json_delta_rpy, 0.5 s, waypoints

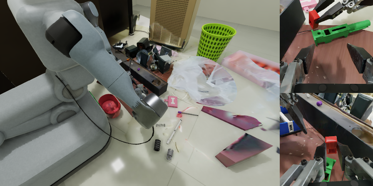R 415 -74 112, 66 66 -36, 75 -60 27, 20. L 369 -15 105, 24 -76 -60, -95 -31 0, 59. Camera -97 -660 893, 43 53 -74, 77 -63 0

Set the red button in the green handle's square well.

{"right": {"position": {"x": -17.3, "y": -21.6, "z": -3.7}, "rotation": {"roll": 5.2, "pitch": 14.5, "yaw": -13.5}, "grip": 0.00}, "left": {"position": {"x": 0.1, "y": -0.1, "z": 0.1}, "grip": 0.59}}
